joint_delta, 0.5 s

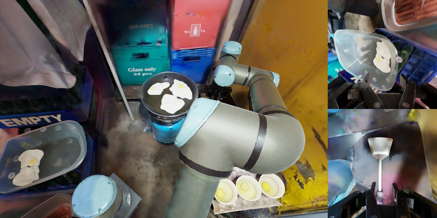R joints 108 -41 65 -108 -92 165, 674 143 233, -9 -6 -99, 56 -83 0, 39. L joints 210 -79 108 -101 -123 58, -219 601 380, 59 6 -81, -76 38 -53, 69. Camera 71 3 1005, 42 34 -84, 63 -78 0

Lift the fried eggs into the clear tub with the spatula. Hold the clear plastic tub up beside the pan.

R501509508484501501501 L507530462540503529501
